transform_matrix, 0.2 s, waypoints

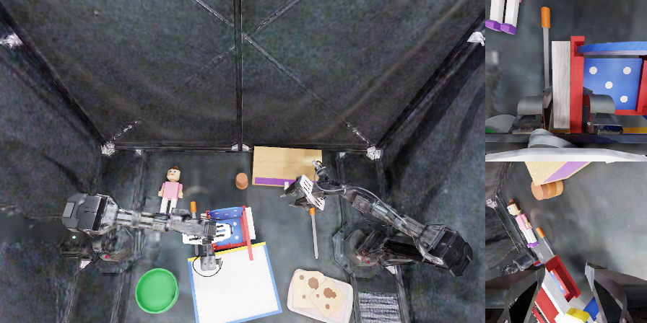R 140 -174 187, 9 72 -69, -40 -61 -69, 42. L 18 106 158, 17 7 -98, 17 -98 -4, 28. Camera -231 -23 1260, 43 1 -90, 2 -100 0
right matrix: 0.911 -0.402 0.085 0.140 -0.335 -0.606 0.722 -0.174 -0.239 -0.686 -0.687 0.187; gripper: 0.042
left matrix: 0.972 0.167 0.168 0.018 0.157 -0.985 0.073 0.106 0.177 -0.045 -0.983 0.158; gripper: 0.028

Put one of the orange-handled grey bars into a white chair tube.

right matrix: 0.973 -0.225 0.051 0.111 -0.230 -0.922 0.312 -0.265 -0.024 -0.315 -0.949 0.107; gripper: 0.043
left matrix: 0.962 0.227 0.153 -0.004 0.218 -0.973 0.076 0.115 0.166 -0.040 -0.985 0.148; gripper: 0.000
